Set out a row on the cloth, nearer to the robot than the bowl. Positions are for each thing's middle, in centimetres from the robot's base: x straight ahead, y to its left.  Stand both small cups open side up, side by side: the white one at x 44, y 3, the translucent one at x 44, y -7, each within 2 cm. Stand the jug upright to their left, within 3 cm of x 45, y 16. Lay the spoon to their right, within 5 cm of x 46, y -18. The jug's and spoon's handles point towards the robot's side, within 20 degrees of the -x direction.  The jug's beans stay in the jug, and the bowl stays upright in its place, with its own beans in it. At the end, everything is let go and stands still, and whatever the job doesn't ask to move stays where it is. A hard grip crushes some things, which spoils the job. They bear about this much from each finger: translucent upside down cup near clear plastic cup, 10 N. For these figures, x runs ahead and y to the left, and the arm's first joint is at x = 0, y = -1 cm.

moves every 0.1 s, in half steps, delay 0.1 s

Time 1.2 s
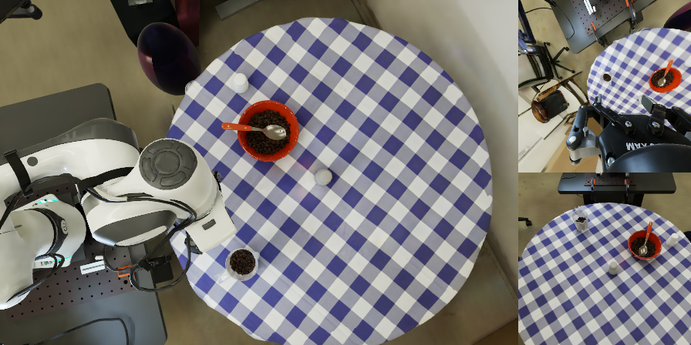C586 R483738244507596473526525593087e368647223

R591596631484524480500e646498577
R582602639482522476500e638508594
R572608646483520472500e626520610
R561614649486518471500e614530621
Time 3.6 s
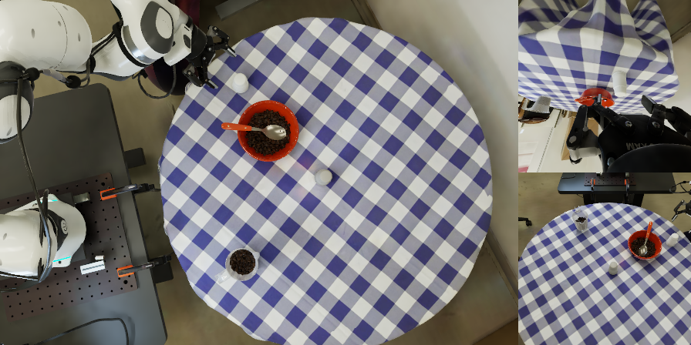C586 R484810332557575466549502587087e394676291

R509496506
R507496506
R505498505
R504500503
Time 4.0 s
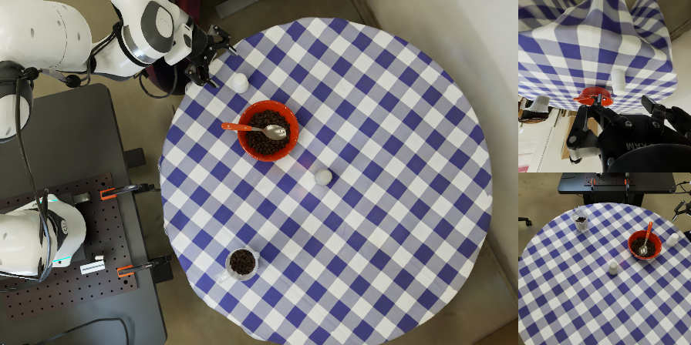C586 R485809332558574467549500587087e394676292

hold
hold
hold
hold
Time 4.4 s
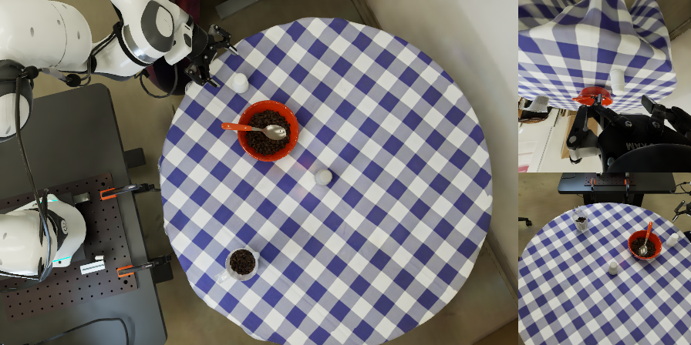C586 R485809333559574467549500587087e394677292

hold
R504510499500500500483
R509520496500500500483
R520540492500500500486
R529556490
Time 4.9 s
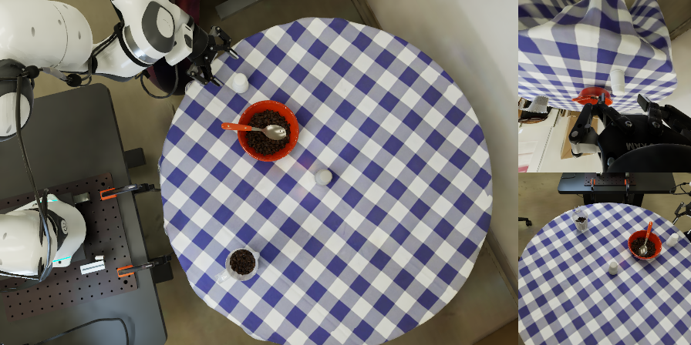C586 R485810332559574467548500587072e394678293

R535566487500500500489
R535566487500500500490
R533554490500500500494
R526542493
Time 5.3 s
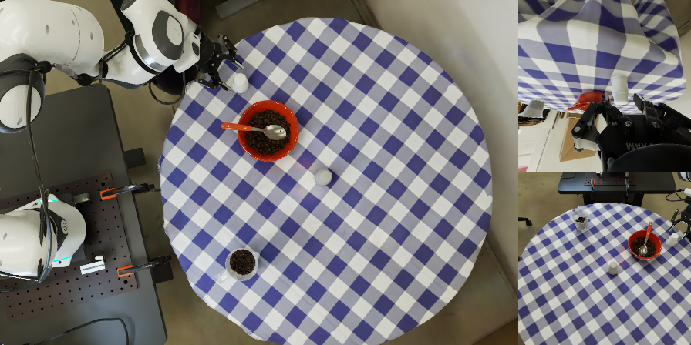C586 R489819330559574467548500588059e396683296

R521532498
R515520499
R512514500
R508510500
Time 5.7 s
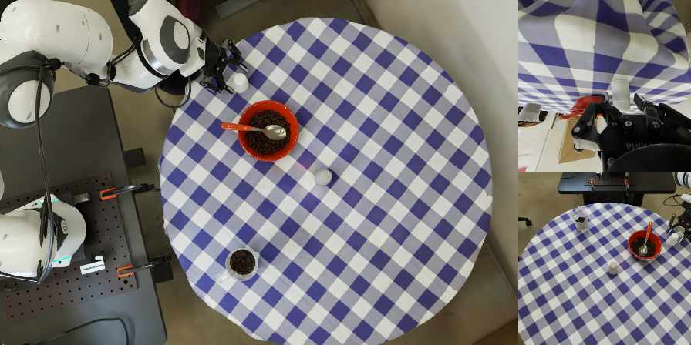C586 R491823329560573467548500588060e398688298

R508508500
R507506497502502502460
R507506497502502502460
R505506497502502502460
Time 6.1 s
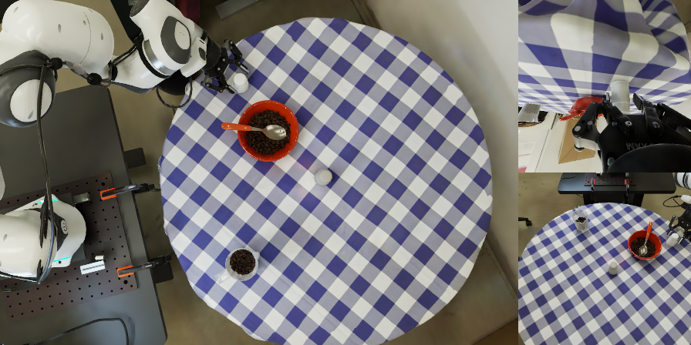C586 R492824329560573467548500588051e398688299

R502506498502502502460
R502496498502502502460
R500488498502502502460
R500478500502500502460
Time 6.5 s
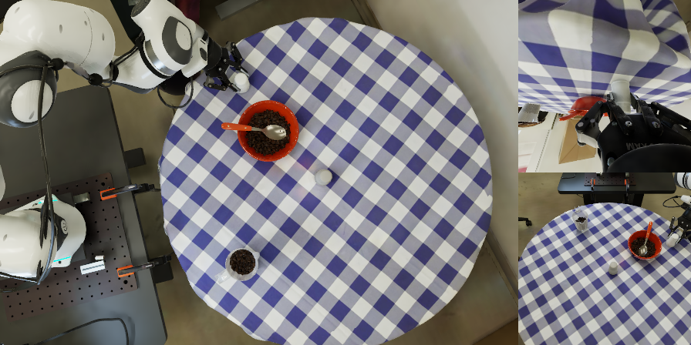C586 R493824329560573467548500587039e398688299

R496470501
R494472499
R493476496
R493480493
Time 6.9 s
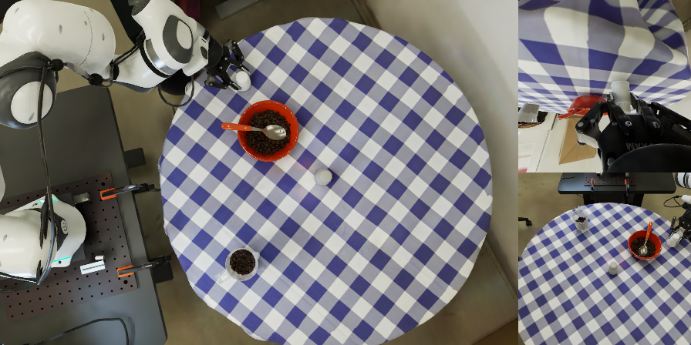C586 R493822330560573468548499588039e399687298

R492484490
R492486488
R492486490
R492490490
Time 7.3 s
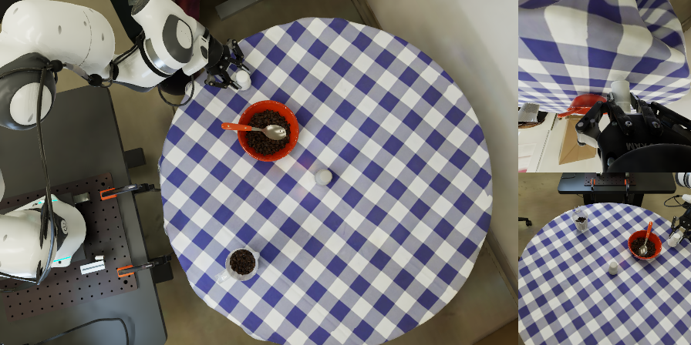C586 R493821330560573468548499587039e399687298

R493492494
R495498497
R496500499
hold
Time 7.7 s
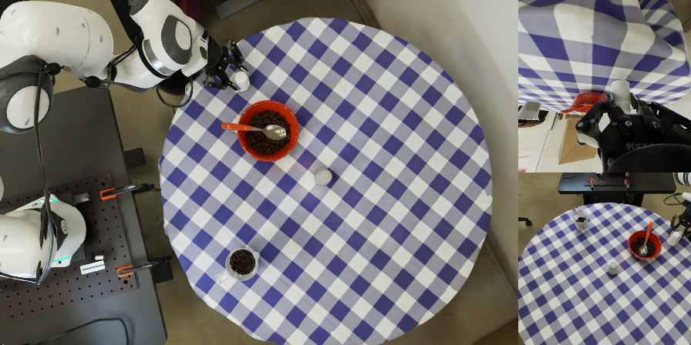C586 R492820329559574468548500588039e398685296

hold
hold
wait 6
R498486498501500504490
R495470493505500507490
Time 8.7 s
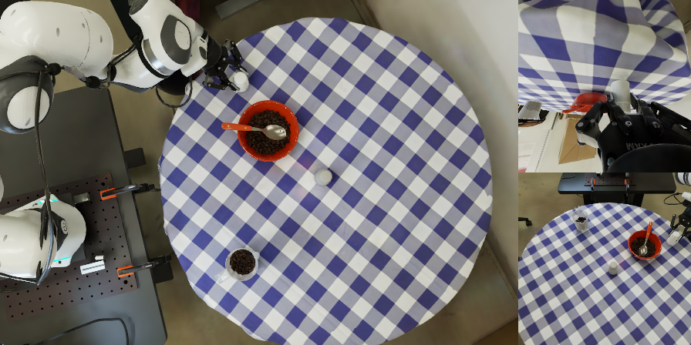C586 R492820329559574467548500588039e399684296

R493432493512502521490
R489400492520502533490
R479384481526502544490
R470378469528502551490
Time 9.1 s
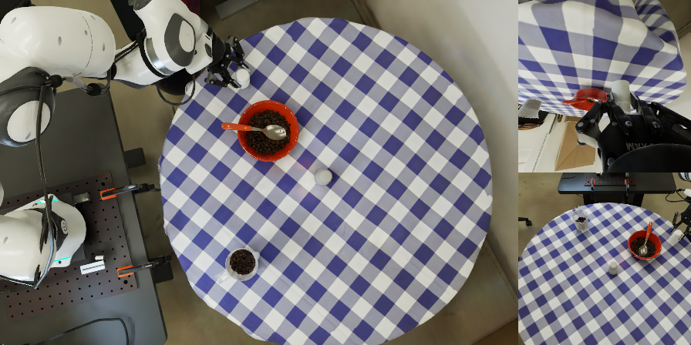C586 R494810330550582472548501587039e402676287

R452402447530502551490
R437428430528500551490
R425462417527500546490
R420486414526500542490
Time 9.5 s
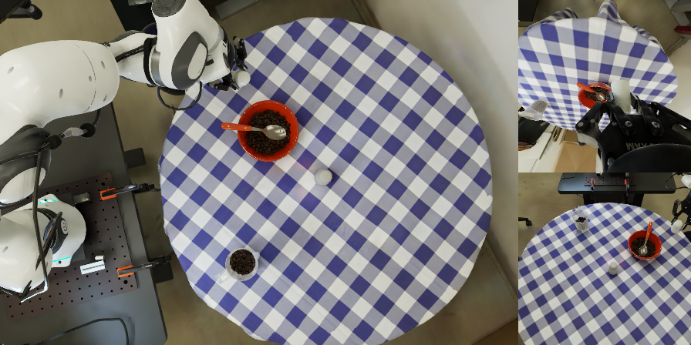C586 R490796322527595483549501587039e406662269

R422500414525500538490
R424504415525500536490
R429504416524502533490
R433502417524502533490
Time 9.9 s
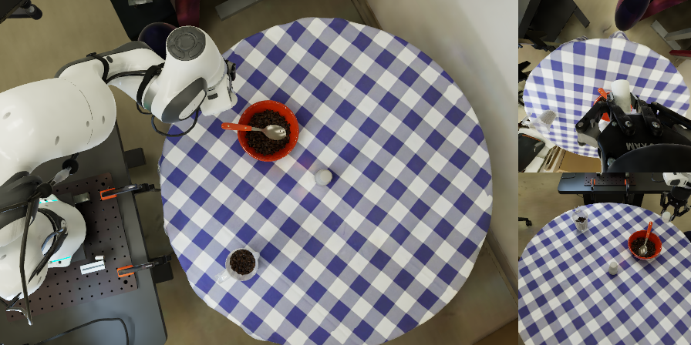C586 R480796309507600494548502588039e406656257

R436500415524504533490
R434498415522504533490
R434496413522504533490
R434496415522504533490
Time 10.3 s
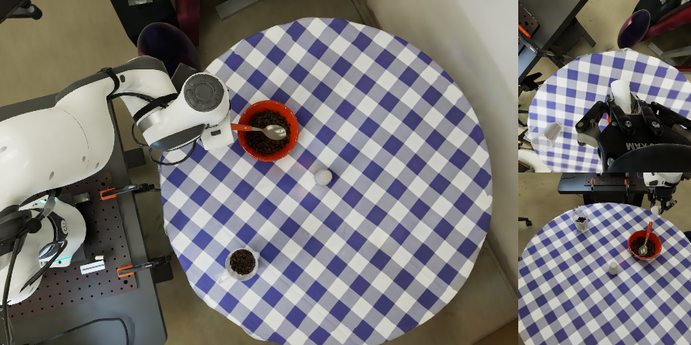C586 R473796297489599505548501588039e404653249

R436496415521504535490
R435498417521504535490
R439506418523506537490
R441516418524506540490
